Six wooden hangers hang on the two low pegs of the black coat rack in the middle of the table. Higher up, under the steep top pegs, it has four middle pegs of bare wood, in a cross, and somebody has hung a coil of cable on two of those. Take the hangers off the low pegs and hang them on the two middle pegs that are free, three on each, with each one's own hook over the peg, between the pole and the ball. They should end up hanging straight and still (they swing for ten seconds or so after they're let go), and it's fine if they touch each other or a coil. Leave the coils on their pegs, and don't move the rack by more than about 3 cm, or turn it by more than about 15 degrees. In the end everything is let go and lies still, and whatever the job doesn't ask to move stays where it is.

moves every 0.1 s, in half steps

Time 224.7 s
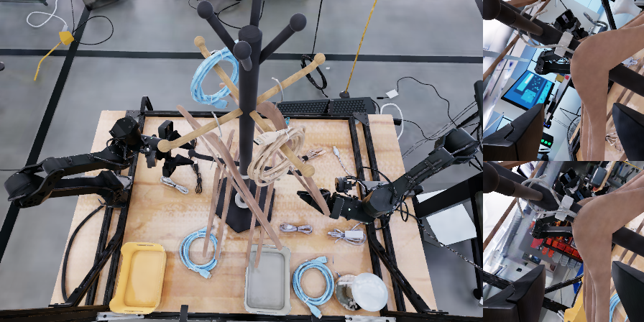C565 R541695313404495526508588547045 L467697343596494472492588454045

R497510499500502500500 L503506501500502500500
R497506499 L501506502
R499504498500502500500 L502508499498504501500
R498508496 L502508499
R497508499499502498500 L503506501
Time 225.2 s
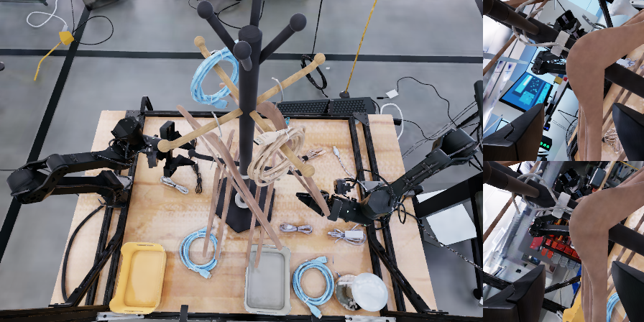C565 R541697312404495527508588547045 L468698343595494470491588454045

R498506501 L501508502
R497506499499504498500 L501508502501502502500
R497506499 L503506501
R499508498 L503508501
R499506498 L502506499500502500500
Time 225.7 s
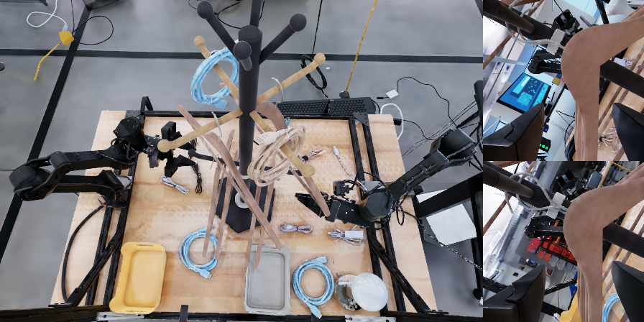C565 R540698312405496529510588546045 L468700343595495469490588454045

hold
hold
hold
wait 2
R493508495 L509508504
R484516491499498498500 L516514509501500502500
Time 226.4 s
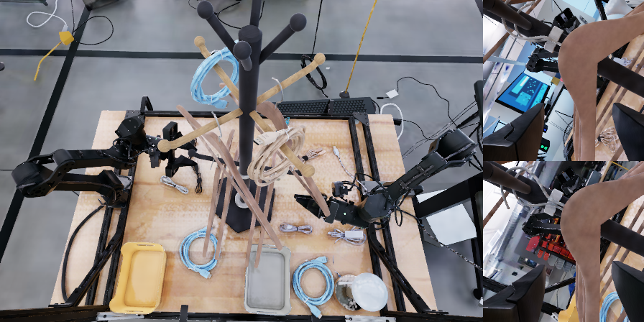C565 R539700312404496529511588547045 L469701343595495468489588454045

R479518486 L521516514501498502500
R479516486499496498500 L522516515501496502500
R482516487 L521518514499496503500
R479518486499496498500 L521514514501496502500
R482514487 L518514513
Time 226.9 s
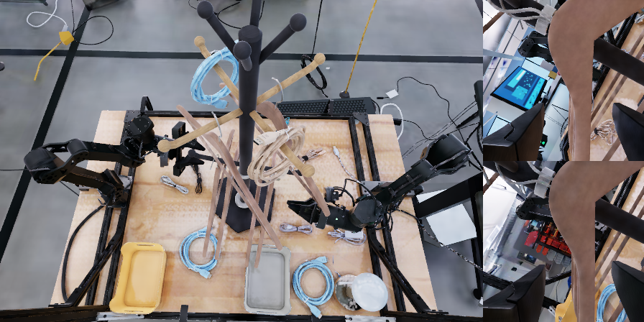C565 R535704309404498527511588546045 L474705346596497471488588453045

R480512488499496498500 L520512512501498502500
R480514488 L523514513
R477514487499496498500 L523514513501498502500
R477514487 L523512513
R477514487499496498500 L523514513501496502500
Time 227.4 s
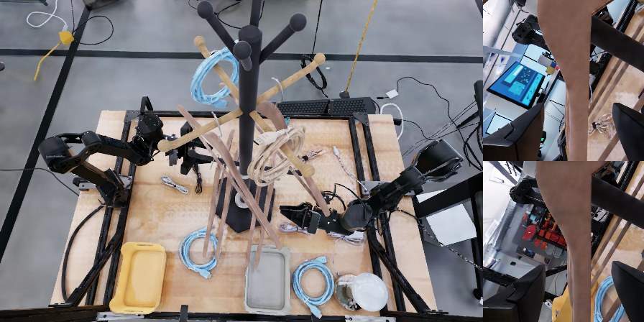C565 R529708305403500524511588546045 L480709349596499472487588454045

R480512488 L521512514
R476510490 L524512510
R475510491499498498500 L525510509500498500500
R475510491 L527510508501498502500
R475510491498496501500 L525510509
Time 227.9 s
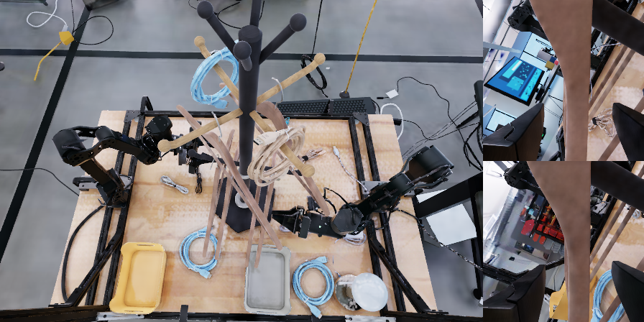C565 R523712303402501522512588546045 L486712352597500474487588454045

R474506494 L526508506500498500500
R473504496 L525504505
R477502499 L524504503
R482504501 L517504502
R487502500 L513502500
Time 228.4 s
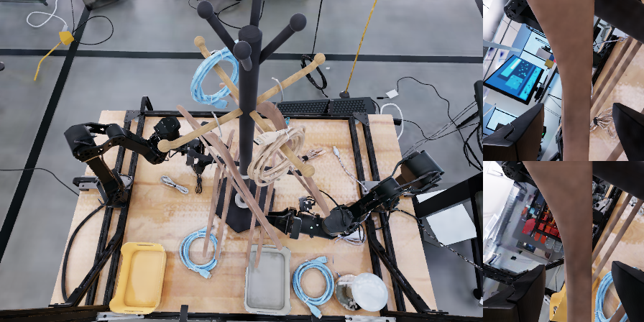C565 R518713302402501521511588546045 L491714352597500475487588454045

R488498502 L512498498
R492498502500498500460 L508498498502498499460
R497500499500498500460 L503500501502498499460
R500500500500500500467 L500500500500500500467
R499500498500500500482 L499500498500500500482
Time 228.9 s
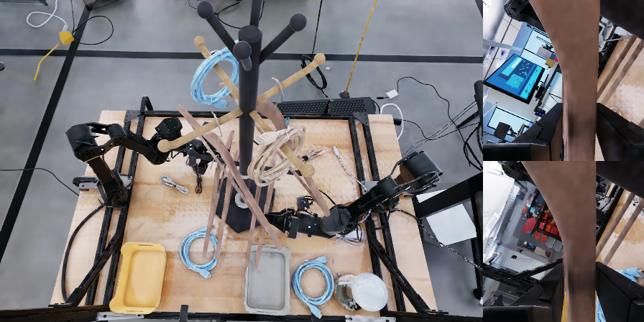C565 R517713303402501520511588546019 L493714352597500476488588454019

R500500500500500500481 L499500503500498500482
R499498498500500500481 L501502502500500500482
R501488502 L501488502
R502476504 L500476504
R504472507 L497470511
R508472511 L493472513
R512472509 L494474515
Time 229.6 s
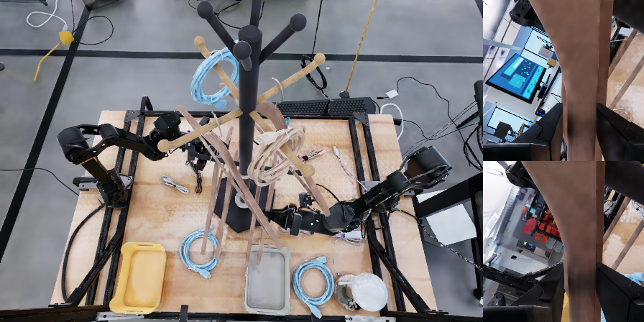C565 R518708304402501521511588546019 L492709354597501476488588454019

R513474511 L494476515
R508484507 L496482509
R504494503 L497494504
hold
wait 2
R508500507 L489500501
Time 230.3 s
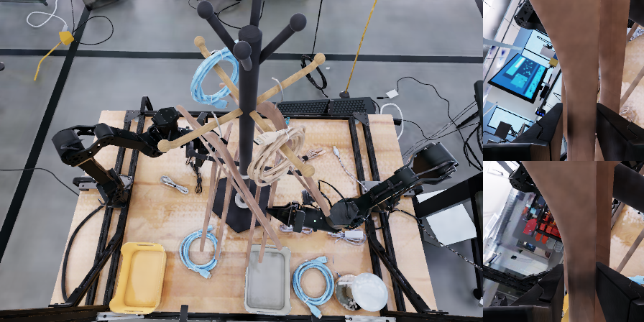C565 R519705305402501520511588546019 L491706356597500476488588454019

R518498516500498500490 L479500507
R523500517 L472502506498500501490
R524498519502498499490 L472502506
R524500519504498500490 L473504505498498501490
R522500520 L476504506
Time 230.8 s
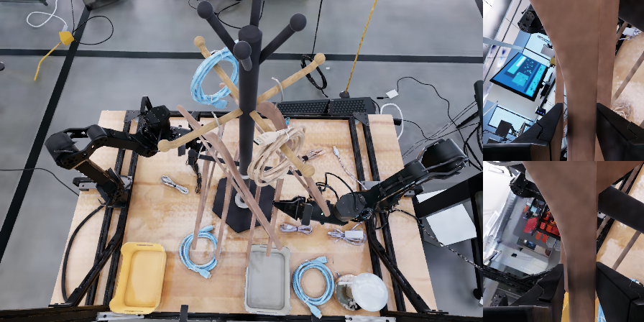C565 R524705309402501519510588547019 L485707357597500476488588453019

R521496518502498499490 L474500507496500502490
R523494517502496499490 L472498506
R523494517 L472498506497498499490
R521494518502498499490 L472498504
R520490516502496499490 L474498503
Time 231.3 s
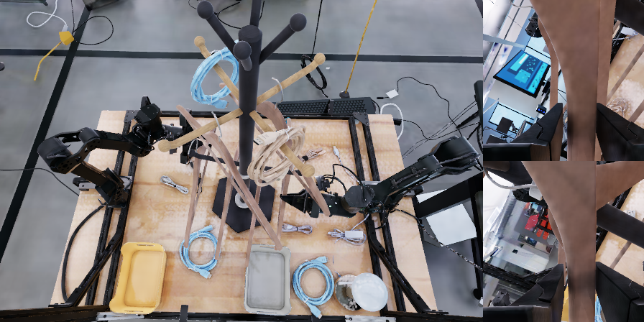C565 R530703314401501517510587548019 L478706359597500477489587452019

R520486516 L474494503498498501490
R519488515502496499490 L474494503498496501490
R520484516 L475492500498496501490
R520484516500496500490 L475488500498494501490
R517484514 L477486499
